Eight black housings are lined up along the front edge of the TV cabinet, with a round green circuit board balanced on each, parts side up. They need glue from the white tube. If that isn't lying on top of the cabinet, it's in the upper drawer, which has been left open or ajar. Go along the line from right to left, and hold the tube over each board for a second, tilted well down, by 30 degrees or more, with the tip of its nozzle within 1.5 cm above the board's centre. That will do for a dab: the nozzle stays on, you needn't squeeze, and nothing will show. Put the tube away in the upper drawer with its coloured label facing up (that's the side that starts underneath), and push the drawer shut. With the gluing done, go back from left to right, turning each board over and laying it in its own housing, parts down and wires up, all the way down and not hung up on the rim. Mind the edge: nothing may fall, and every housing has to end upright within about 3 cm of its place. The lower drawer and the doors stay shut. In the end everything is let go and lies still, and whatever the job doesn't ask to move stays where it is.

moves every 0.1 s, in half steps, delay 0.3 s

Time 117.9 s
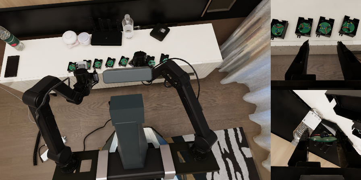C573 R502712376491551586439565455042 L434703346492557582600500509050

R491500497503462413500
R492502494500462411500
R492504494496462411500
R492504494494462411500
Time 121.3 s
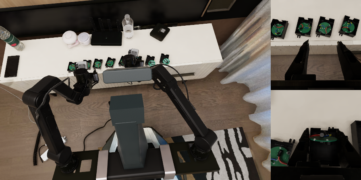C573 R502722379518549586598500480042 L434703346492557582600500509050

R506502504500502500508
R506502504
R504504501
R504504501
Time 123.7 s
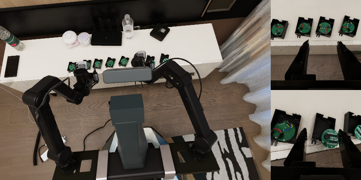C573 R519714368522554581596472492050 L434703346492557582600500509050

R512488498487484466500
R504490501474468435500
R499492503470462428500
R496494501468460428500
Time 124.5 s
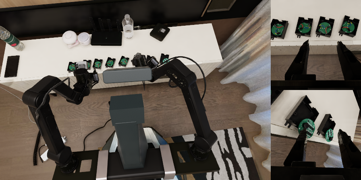C573 R525712366533558574557425533050 L434703346492557582600500509050

R493498498456454437500
R493498498457454439500
R493498498455452441500
R491500499451452442500
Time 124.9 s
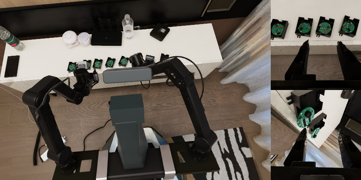C573 R526712365540562567502426567050 L434703346492557582600500509050

R493500498450452445500
R491500499448450445500
R494506500465468465500
R494514502485488486500
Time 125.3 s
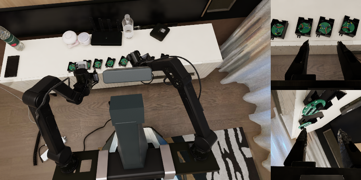C573 R526712365546565560451463579050 L434703346492557582600500509050

R496520501491494490500
R498520501490492489500
R500518500491492490500
R503514501493496492500
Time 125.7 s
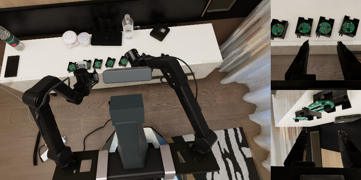C573 R525712365550567556432490573050 L434703346492557582600500509050

R503506501
R498504501
hold
hold
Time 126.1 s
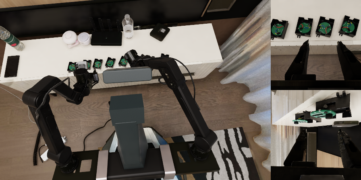C573 R525716365551567554428499570050 L434703346492557582600500509050

hold
hold
hold
R503514503
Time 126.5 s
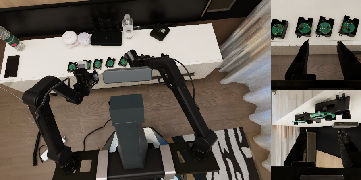C573 R525716365552567554428500570050 L434703346492557582600500509050

R509530508
R513540508
R515544506
R510536505
R508528504
R505516503
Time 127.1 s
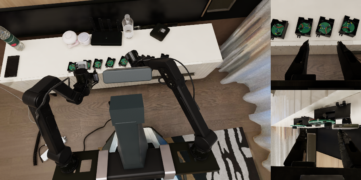C573 R526720367552566554428499570050 L434703346492557582600500509050

R504508501
R502504499499500503485
R500502500499500503485
R503500501500500500492
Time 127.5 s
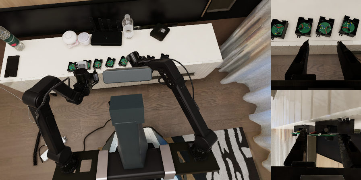C573 R527724368552566554428500570050 L434703346492557582600500509050

R503498501500500500494
R503498501500500500494
R503500501500500500494
R503482501500500500504
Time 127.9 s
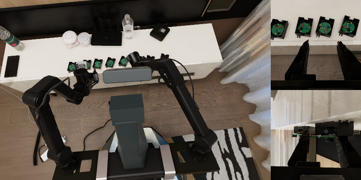C573 R527725367552567554428500569042 L434703346492557582600500509050

R501464502
R494452513515504508500
R485446526532508515500
R484452528537510517500
R482462523537508515500
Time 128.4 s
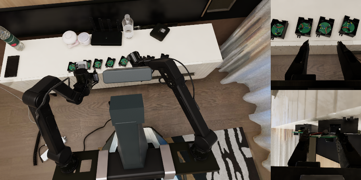C573 R528723367552567553428500570042 L434703346492557582600500509050

R480468523537508515500
R482470521537510517500
R485480511544524543500
R487492500549534566500
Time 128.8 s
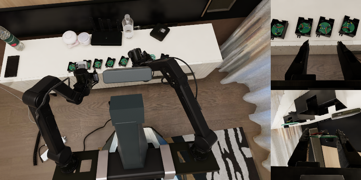C573 R526715374550557565434476571042 L434703346492557582600500509050

R492498496547536573500
R493494498547538577500
R496492499545538578500
R496490499543536579500
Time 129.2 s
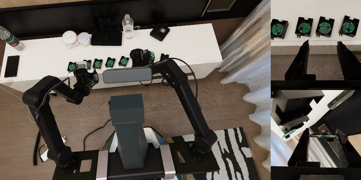C573 R525713376546551573464436568042 L434703346492557582600500509050

R497492499541536579500
R500494500539538580500
R501492502535538581500
R500492500533536582500
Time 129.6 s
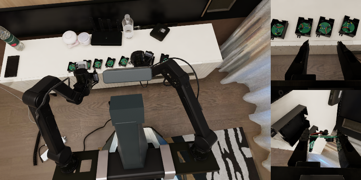C573 R523713376537551578527414543042 L434703346492557582600500509050

R500492500532538584500
R501492502530538585500
R501492502528536585500
R501492502526536586500
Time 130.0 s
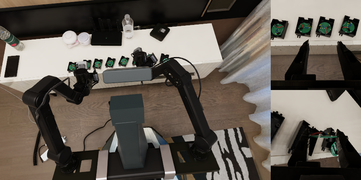C573 R523713376530550581575435512042 L434703346492557582600500509050

R501492502516520547500
R501492502506506511500
R498494501
R497496499
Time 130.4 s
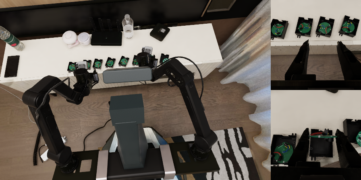C573 R523713376521550584598494479042 L434703346492557582600500509050

R497496499
R497496499
R498496501
R498496501
hold
R503508508
R507522515
R507532515
R510542511
R507540508
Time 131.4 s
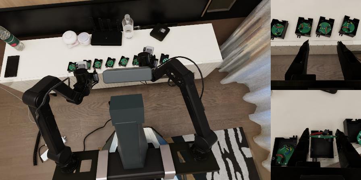C573 R523712376521548585597500476042 L434703346492557582600500509050

R504534505
R503528503
R501526502
R502524499
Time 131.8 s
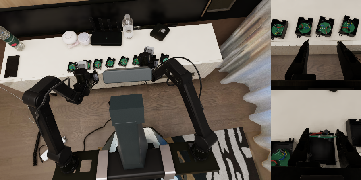C573 R525717379521548585597500476042 L434703346492557582600500509050

R500524500
R500524500
R502520499
R502514499
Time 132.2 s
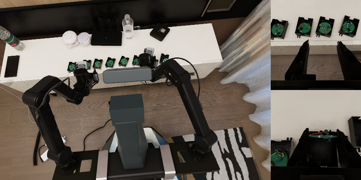C573 R525720379521548585597500476042 L434703346492557582600500509050

R502510499
R502508499498498501514
R502508499498498501508
R503506501
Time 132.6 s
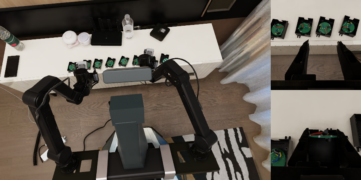C573 R525722379521548585597500476042 L434703346492557582600500509050

R502504499
R499504498
R499504498
hold
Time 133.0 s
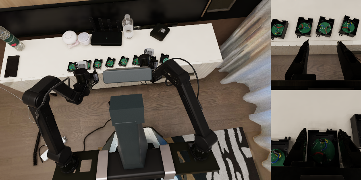C573 R525722379521548585597500476050 L434703346492557582600500509050

hold
hold
hold
hold
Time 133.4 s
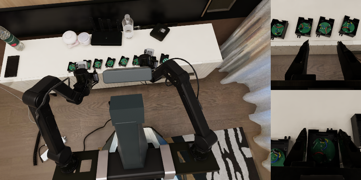C573 R525722379520549585597500476050 L434703346492557582600500509050

R500486500
R500470500
R516458492497498492500
R534446489496494487500
R556452479491492480500
R570462475490490476500
R551474483495494485500
R549476484496496487500
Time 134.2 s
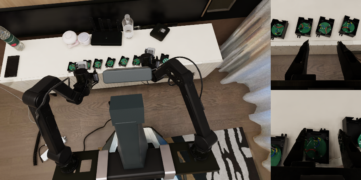C573 R528718377521551584598492480050 L434703346492557582600500509050

R549478482492492484500
R547478484493494485500
R542478488496498489500
R534480489496496489500
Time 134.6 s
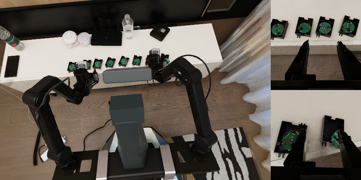C573 R538715372523553581597477488050 L434703346492557582600500509050

R528484491497496491500
R521486493
R512488498487484466500
R504490501474468435500
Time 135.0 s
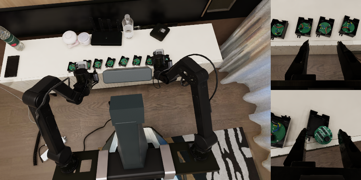C573 R545713369525555580594468493050 L434703346492557582600500509050

R501492502467462427500
R496494501466462429500
R494494500463460432500
R492494501462458435500
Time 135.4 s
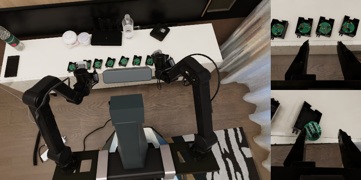C573 R549713368529557577583445509050 L434703346492557582600500509050

R494498500458456436500
R494498500458456436500
R494498500456456437500
R493498498455456439500
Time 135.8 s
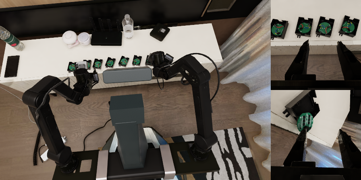C573 R549712369538560570532420551050 L434703346492557582600500509050

R494498500451454442500
R494498500450454445500
R494498500451454447500
R494498500450452449500
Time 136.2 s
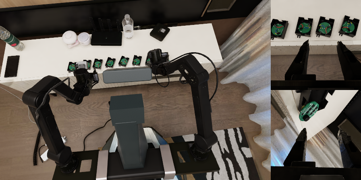C573 R549712368545564563476441577050 L434703346492557582600500509050

R494506502466470467500
R495510504484488484500
R496516501491494490500
R500518500489494491500
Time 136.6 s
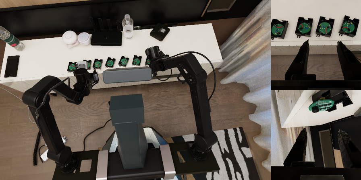C573 R549712368550567555437485576050 L434703346492557582600500509050

R501518502490494489500
R501512502493496492500
R500508500
hold
